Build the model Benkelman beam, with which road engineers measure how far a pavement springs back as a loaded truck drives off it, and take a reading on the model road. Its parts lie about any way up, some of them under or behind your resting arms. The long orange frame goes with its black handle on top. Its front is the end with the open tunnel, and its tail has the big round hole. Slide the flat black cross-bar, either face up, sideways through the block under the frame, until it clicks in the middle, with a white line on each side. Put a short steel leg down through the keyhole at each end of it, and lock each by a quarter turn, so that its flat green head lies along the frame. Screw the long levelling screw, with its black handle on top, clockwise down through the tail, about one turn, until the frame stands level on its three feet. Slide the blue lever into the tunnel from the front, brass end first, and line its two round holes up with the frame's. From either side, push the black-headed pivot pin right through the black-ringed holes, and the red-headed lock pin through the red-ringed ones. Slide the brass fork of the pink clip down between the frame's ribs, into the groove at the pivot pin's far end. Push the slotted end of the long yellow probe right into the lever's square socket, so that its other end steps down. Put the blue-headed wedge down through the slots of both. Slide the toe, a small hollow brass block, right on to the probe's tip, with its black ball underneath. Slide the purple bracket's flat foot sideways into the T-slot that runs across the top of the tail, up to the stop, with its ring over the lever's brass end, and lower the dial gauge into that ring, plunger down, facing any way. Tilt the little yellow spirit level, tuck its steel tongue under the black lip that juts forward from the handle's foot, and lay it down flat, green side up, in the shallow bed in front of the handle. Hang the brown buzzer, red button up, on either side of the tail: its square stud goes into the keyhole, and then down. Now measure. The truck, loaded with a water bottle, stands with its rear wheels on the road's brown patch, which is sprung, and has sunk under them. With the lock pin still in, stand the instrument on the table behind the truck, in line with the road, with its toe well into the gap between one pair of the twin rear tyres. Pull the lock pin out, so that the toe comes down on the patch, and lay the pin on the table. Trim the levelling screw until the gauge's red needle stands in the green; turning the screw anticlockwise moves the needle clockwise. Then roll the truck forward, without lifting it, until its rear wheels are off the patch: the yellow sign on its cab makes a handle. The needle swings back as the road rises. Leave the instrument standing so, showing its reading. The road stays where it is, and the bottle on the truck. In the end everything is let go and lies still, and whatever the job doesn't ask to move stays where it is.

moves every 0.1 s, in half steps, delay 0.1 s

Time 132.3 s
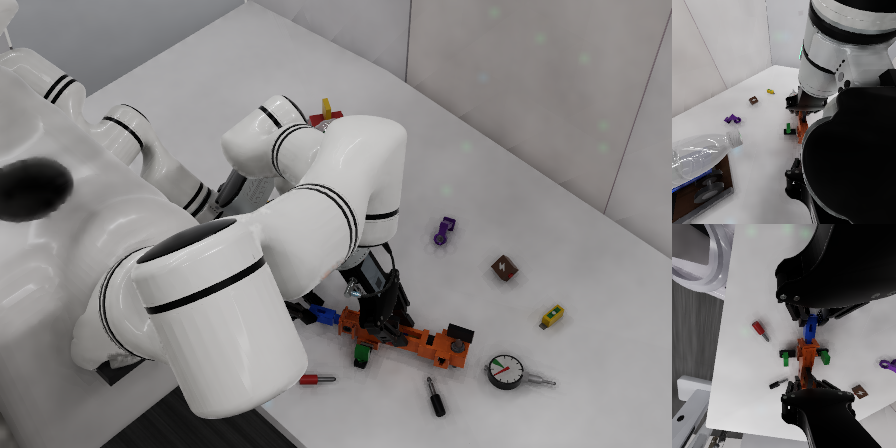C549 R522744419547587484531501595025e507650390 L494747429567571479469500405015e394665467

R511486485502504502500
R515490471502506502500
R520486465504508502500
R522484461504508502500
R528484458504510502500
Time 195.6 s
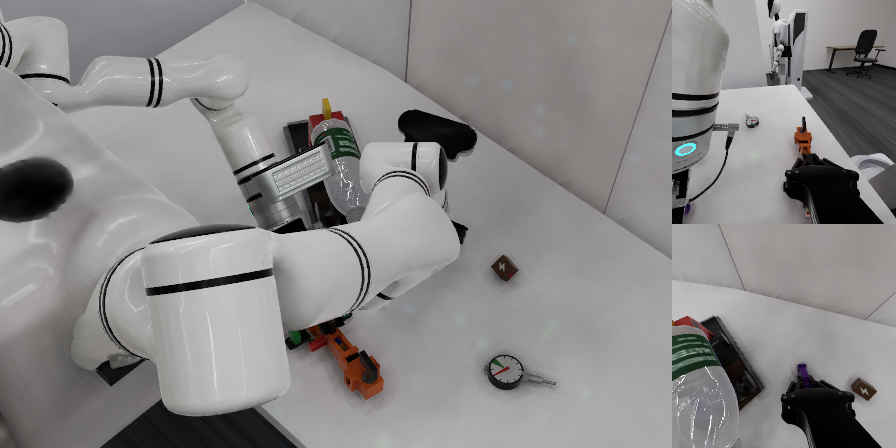C549 R536753466519588544591501459017e511660379 L500742419544564437418501443008e416671455

R501454482505526516490
R496470458504548530490
R487480445504562540490
R481486439504570544490e519520449
R480492433502574546490e513520451
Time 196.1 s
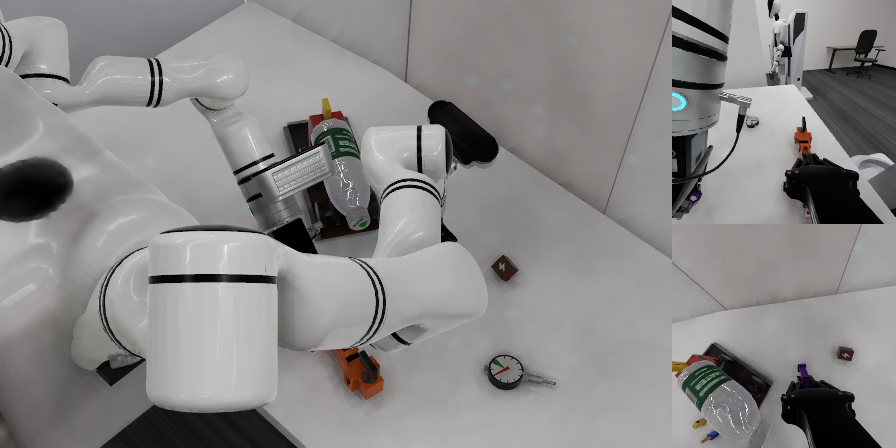C549 R531746457512591540565524428017e516664370 L500742419544564437418501443008e416671455

R481492435500572544490
R479492435496574544490
R475492435494574544490
R471490437494576542490
R471492437492576540490
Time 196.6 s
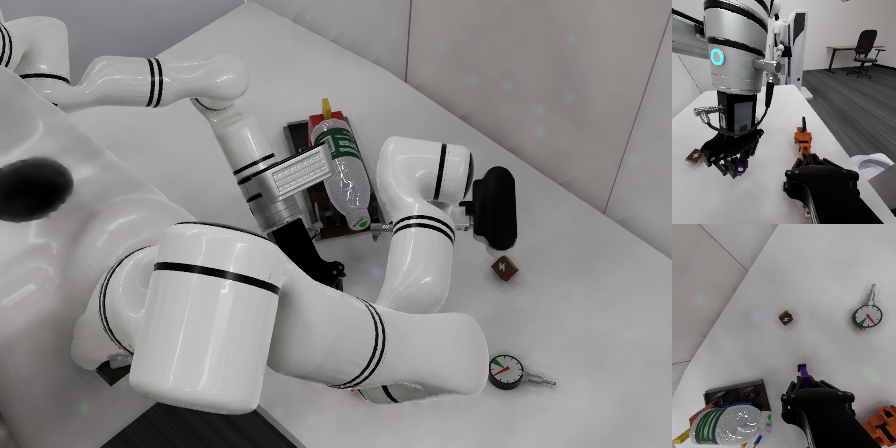C549 R524744439498594533490533406017e515670360 L500742419544564437418501443008e416671455

R471494437488576539490
R471494437486576539490e493512472
R471492443486566533490e498510470
R477492445487558527490
R478494459493538516490
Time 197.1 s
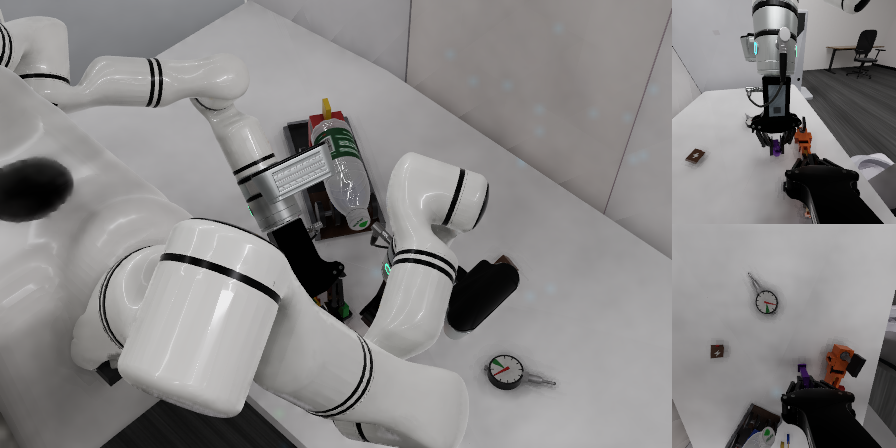C549 R514743423485595526425507434017e511675353 L500742419544564437418501443008e416671455

R472498471496516506490
R481498485500506500490e509500474
R490498493e523494473
R510496497
R512496503
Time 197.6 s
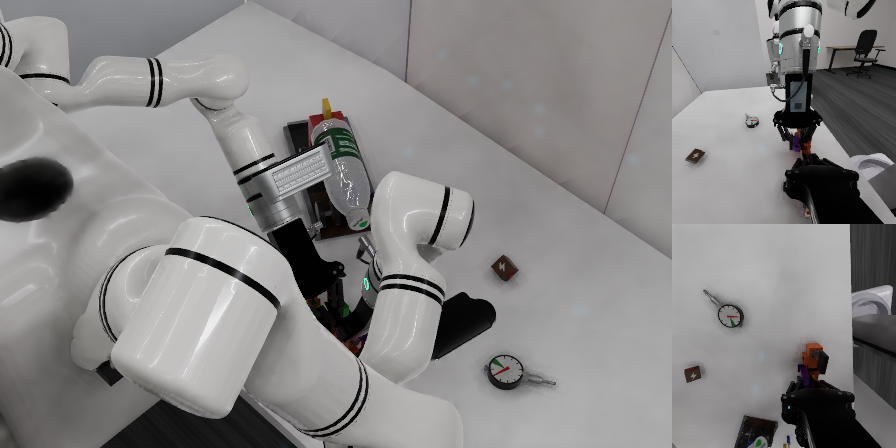C549 R508743416482595525418499443017e510677347 L500742419544564437418501443008e416671455

R510496507
R508496508
R508496506
R508496506
R508496504
R506498502
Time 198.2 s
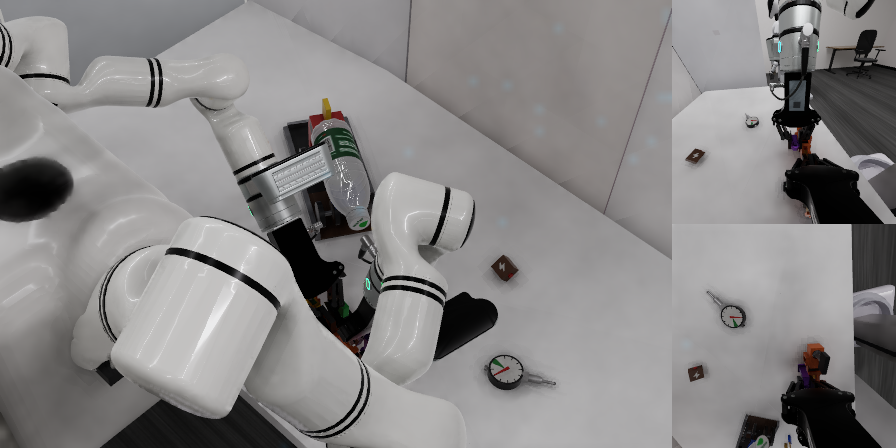C549 R508743417483595526417500444017e510676346 L500742419544564437418501443008e416671455

R504498502
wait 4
R500500500
R498500500
R498500498
R496500496498502500490e522490493
R492500494e524488491
R496498496
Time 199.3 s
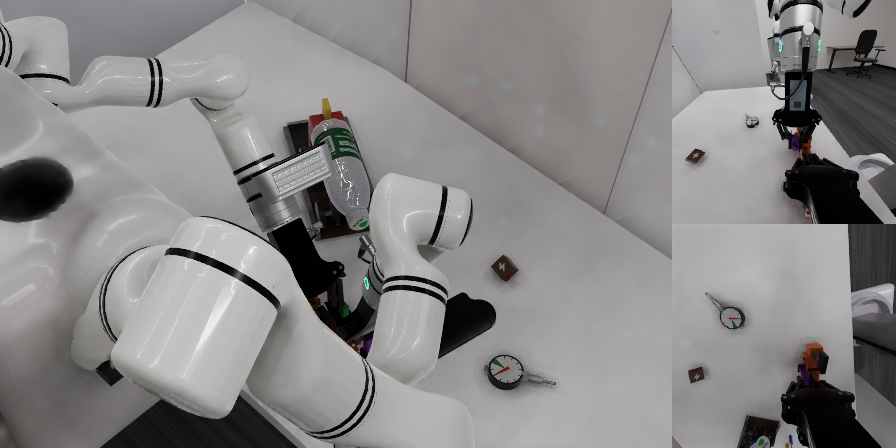C549 R508742416483595525417500445017e512676346 L500742419544564437418501443008e416671455

R492500494
R490500493
R485502489e507498486
R479502485e507496484
R477502481
